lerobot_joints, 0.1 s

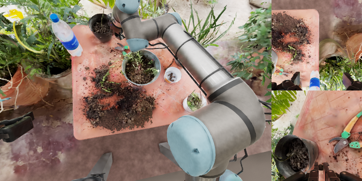R joints 105 -45 60 -130 -84 -100, 810 73 166, 36 20 -91, -82 -39 -42, 13. L joints 71 -125 112 -102 -81 -15, 376 360 413, 45 1 -89, 3 100 2, 87. Camera 315 77 773, 24 -12 -96, -16 -98 8
{"right_j1.pos": 104.6, "right_j2.pos": -44.7, "right_j3.pos": 60.2, "right_j4.pos": -129.6, "right_j5.pos": -84.2, "right_j6.pos": -100.0, "right_grip.pos": 15, "left_j1.pos": 71.1, "left_j2.pos": -125.3, "left_j3.pos": 112.2, "left_j4.pos": -102.1, "left_j5.pos": -81.4, "left_j6.pos": -14.9, "left_grip.pos": 99}

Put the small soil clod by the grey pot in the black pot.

{"right_j1.pos": 105.4, "right_j2.pos": -40.0, "right_j3.pos": 52.5, "right_j4.pos": -128.8, "right_j5.pos": -84.1, "right_j6.pos": -100.1, "right_grip.pos": 0, "left_j1.pos": 71.1, "left_j2.pos": -125.3, "left_j3.pos": 112.2, "left_j4.pos": -102.1, "left_j5.pos": -81.4, "left_j6.pos": -14.9, "left_grip.pos": 99}
